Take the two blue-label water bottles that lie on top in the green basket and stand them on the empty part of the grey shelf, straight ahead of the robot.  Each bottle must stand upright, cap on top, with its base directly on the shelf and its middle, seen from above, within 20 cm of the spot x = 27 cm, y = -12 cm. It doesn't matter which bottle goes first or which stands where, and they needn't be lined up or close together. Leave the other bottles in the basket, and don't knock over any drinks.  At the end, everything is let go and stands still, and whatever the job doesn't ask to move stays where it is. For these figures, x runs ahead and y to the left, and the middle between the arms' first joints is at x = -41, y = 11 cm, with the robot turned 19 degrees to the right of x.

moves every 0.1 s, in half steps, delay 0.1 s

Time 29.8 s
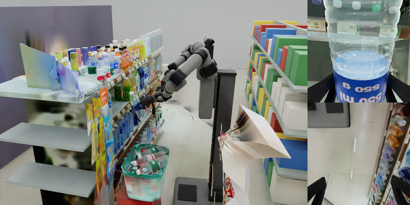C519 R521675762503600498401503515090e579588811 L464670709410542516484504401060e532598630

L480472555501510520490
L476472548501506518490
L476470546501504518490
L483472535502504514490
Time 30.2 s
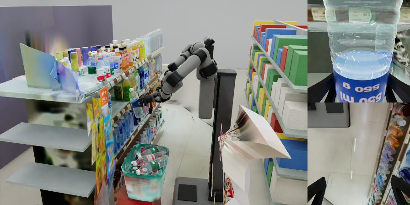C519 R521675762503600498401503515090e579588811 L461668718407532520479501402060e528602636

L486476528501502508490
L483476523501500508490
L483476523501502506490
L487478520501502506490
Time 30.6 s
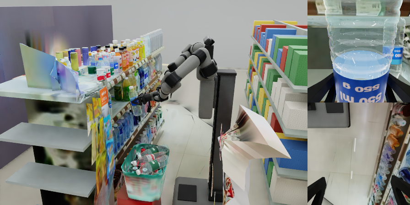C519 R521675762503600498401503515090e579588811 L459666722407530521478500403060e527603639

L488480516
L490482516
L490480516
L488482514
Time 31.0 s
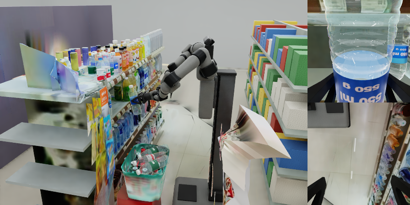C519 R521675762503600498401503515090e579588811 L459665725407529522477500403060e526604640

L488482512
L489482510
L491484505
L490486501
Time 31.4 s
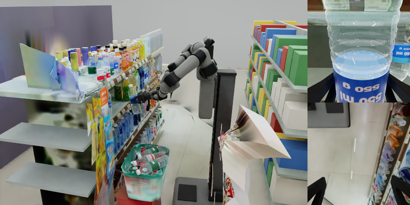C519 R521675762503600498401503515090e579588811 L458665726407529522477500403060e525604641

L492484501
L492484503
L492484501
L492484501
L492484501
L482484503501500506490
L475482506501500508490
L456478514504500514490
L445478522506502517490
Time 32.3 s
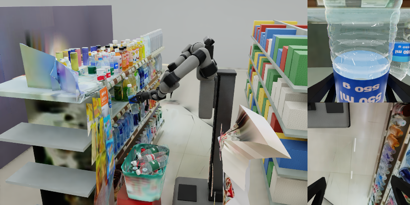C519 R521675762503600498401503515090e579588811 L453664726406525521478499402060e525605643

L437480527509502521490
L437484527509504523490
L437490527507504519490
L437492527506504517490e488522556
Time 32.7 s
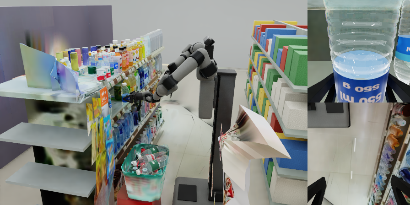C519 R521675762503600498401503515090e579588811 L440663729403512522478500403060e522611650

L437488529506502511490e486512559
L438484531503502506490
L463482527
L469488523
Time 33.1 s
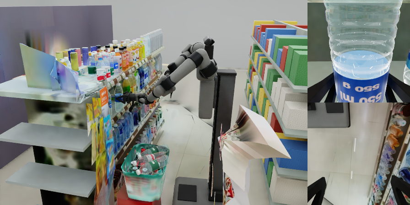C519 R521675762503600498401503515090e579588811 L428661732403506522478500402060e521615659

L466498517
L460492514
L474488514
L484496516
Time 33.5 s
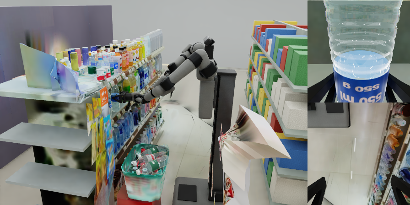C519 R521675762503600498401503515090e579588811 L422662733403507522478500402060e520616665

L486502514
L484500512e498498531
L488496512e498496527
L490490516
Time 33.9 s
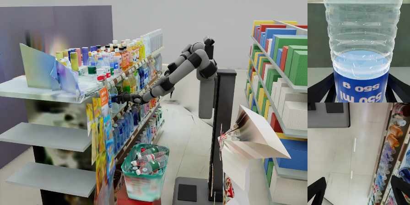C519 R521675762503600498401503515090e579588811 L419665734403508522478500402060e520618669

L492488513
L495494511
L499498508
L501500506
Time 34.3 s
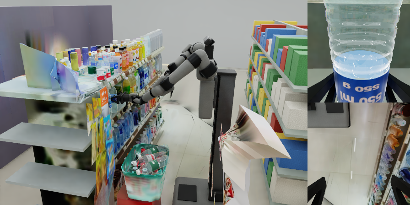C519 R521675762503600498401503515090e579588811 L418665735403507522478500403060e520618671

L501500506
L501500506
L503500506
L503500506
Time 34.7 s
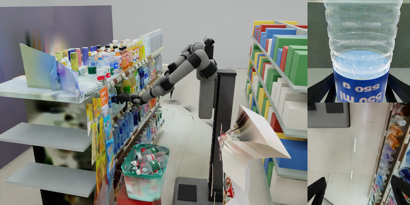C519 R521675762503600498401503515090e579588811 L418665735403506522478501403059e520618672

L503500504
L503500506
L503500506
L503500506
L503500504
L503500506
L503500506
L503500504
L503500504
L503500504
L503500506
L503500504
L503500504
L503500504
hold
L502500502500502500532
L502500502500502500532
L500500500500500500529
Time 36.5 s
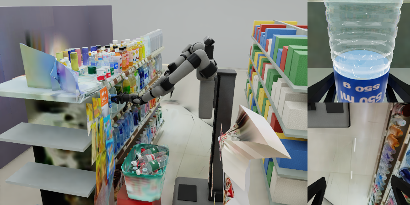C519 R521675762503600498401503515090e579588811 L418664736403506523477501403081e520618672

L500504498500500498509
L500504498
L500504498
L500504498
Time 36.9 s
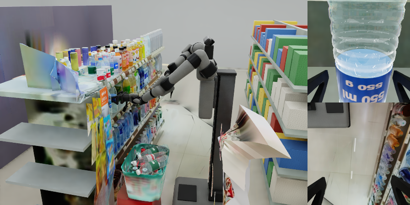C519 R521675762503600498401503515090e579588811 L418664736403506524476501403089e520618671

L509504495
L517502492
L540502480
L555502464
L563502461
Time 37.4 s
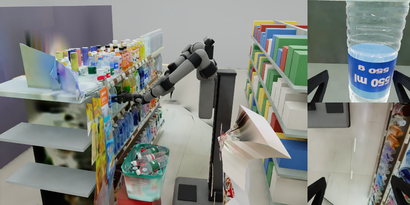C519 R521675762503600498401503515090e579588811 L427664737404506526474502404089e520616665

L557498460
L552498464
L535498473
L527500478
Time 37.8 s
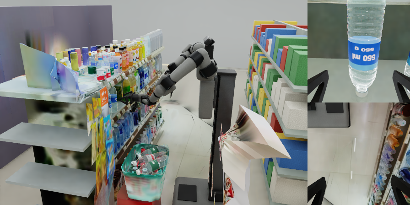C519 R521675762503600498401503515090e579588811 L438663732404507525475502403089e521612656

L527498480
L528502484e501480494
L520502485e500482498
L512498486
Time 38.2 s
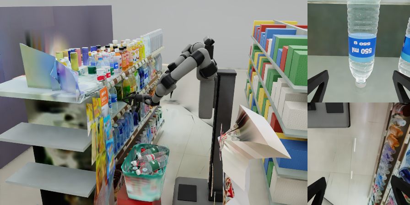C519 R521675762503600498401503515090e579588811 L443664729403506525475501403089e522609654

L513496490
L508504489
L506506487
L508502489
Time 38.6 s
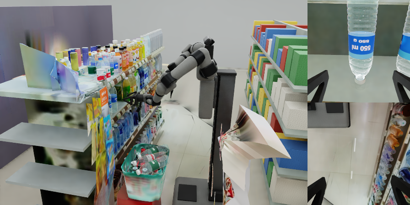C519 R521675762503600498401503515090e579588811 L445663729403506525475502403089e522608653

L511502490
L510502488
L507502489
L503504492e499490506
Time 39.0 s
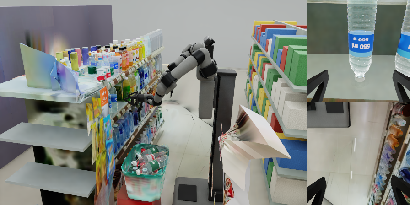C519 R521675762503600498401503515090e579588811 L447662728403506525475502403089e522607652

L501504492e497492508
L497504492
L497500496
L497502494
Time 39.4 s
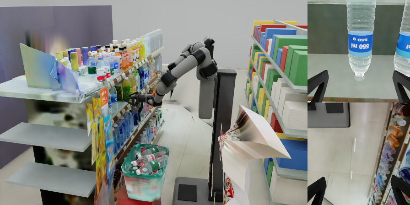C519 R521675762503600498401503515089e579588811 L447663728404506526474501403089e522606653

L495502493
L495502493
L497504492
L497504492
L497504492
L497502492
L497502492
L497502494
L497502494
L497502494
L497502494
L497502494
L497502496
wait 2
